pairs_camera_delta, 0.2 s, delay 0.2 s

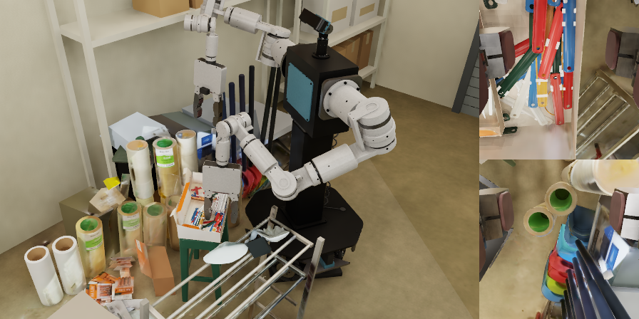R -153 -191 2119, -9 84 53, -79 -39 48, 101. L -80 251 1934, -5 81 58, 99 13 -10, 101. Camera 1756, 0 -83 -56

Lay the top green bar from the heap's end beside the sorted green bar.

R: position x=+0 y=+0 z=+0 rotation rx=+0.0 ry=-0.1 rz=+0.0 grip=-1 | L: position x=+8 y=-2 z=-6 rotation rx=+2.5 ry=+0.5 rz=-1.7 grip=+1
